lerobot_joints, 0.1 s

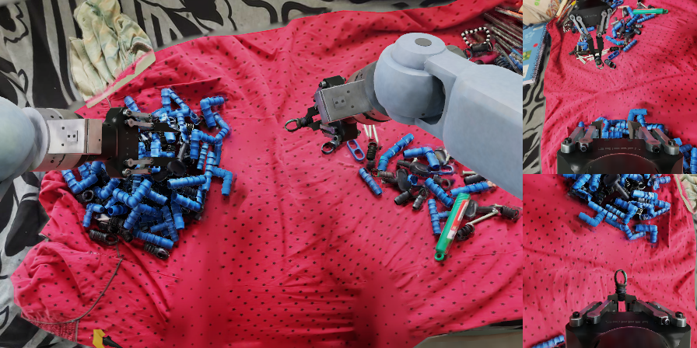R joints 35 64 -88 70 35 -13 -40, 635 -52 90, 25 34 -91, 91 23 34, 11. L joints -2 -37 34 -83 -16 7 59, 580 150 151, 25 -61 -75, -93 6 -36, 36. Camera 179 44 1107, 34 -2 -94, -5 -100 0
{"right_j1.pos": 35.1, "right_j2.pos": 63.7, "right_j3.pos": -88.1, "right_j4.pos": 70.3, "right_j5.pos": 35.3, "right_j6.pos": -12.5, "right_j7.pos": -39.8, "right_grip.pos": 10, "left_j1.pos": -1.9, "left_j2.pos": -36.8, "left_j3.pos": 33.8, "left_j4.pos": -83.1, "left_j5.pos": -16.3, "left_j6.pos": 6.7, "left_j7.pos": 59.2, "left_grip.pos": 35}

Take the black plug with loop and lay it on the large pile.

{"right_j1.pos": 35.0, "right_j2.pos": 61.4, "right_j3.pos": -86.0, "right_j4.pos": 77.5, "right_j5.pos": 37.6, "right_j6.pos": -18.1, "right_j7.pos": -33.8, "right_grip.pos": 0, "left_j1.pos": -1.2, "left_j2.pos": -37.7, "left_j3.pos": 33.9, "left_j4.pos": -84.9, "left_j5.pos": -15.7, "left_j6.pos": 7.4, "left_j7.pos": 57.1, "left_grip.pos": 35}
